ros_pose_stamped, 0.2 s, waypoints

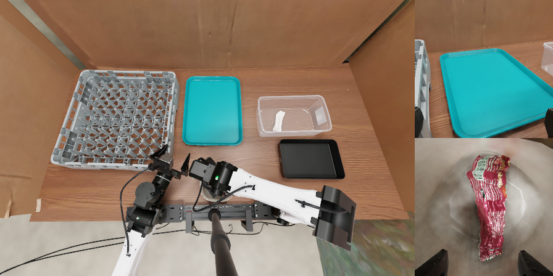R 112 3 96, -1 2 -100, 58 -82 -2, 53. L 228 156 177, 91 -40 -11, -40 -92 4, 94. Camera 70 36 790, 33 0 -95, -2 -100 -1
right_pose: {position: {x: 0.1118, y: 0.0028, z: 0.0964}, orientation: {x: -0.953, y: -0.302, z: 0.002, w: 0.010}}
right_gripper: {position: 0.0534}
left_pose: {position: {x: 0.2279, y: 0.1561, z: 0.1773}, orientation: {x: 0.732, y: -0.141, z: 0.650, w: 0.151}}
left_gripper: {position: 0.0940}

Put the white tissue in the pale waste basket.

right_pose: {position: {x: 0.1083, y: -0.0036, z: 0.1049}, orientation: {x: -0.953, y: -0.302, z: 0.010, w: -0.004}}
right_gripper: {position: 0.0535}
left_pose: {position: {x: 0.2279, y: 0.1561, z: 0.1774}, orientation: {x: 0.732, y: -0.141, z: 0.650, w: 0.151}}
